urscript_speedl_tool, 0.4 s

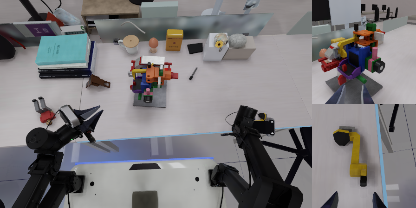R 450 731 210, 65 69 31, 0 41 -91, 38. L -198 545 205, 75 -1 67, 67 0 -75, 19. Camera 793, 1 92 39, 100 -1 0

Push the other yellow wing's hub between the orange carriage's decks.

speedl(in_tool([0.007, -0.005, 0.064, -0.02, 0.01, 0.01]), a=5) # right
rq_move(141) # right
speedl(in_tool([0.000, 0.000, 0.000, 0.00, 0.00, 0.00]), a=5) # left
rq_move(205) # left
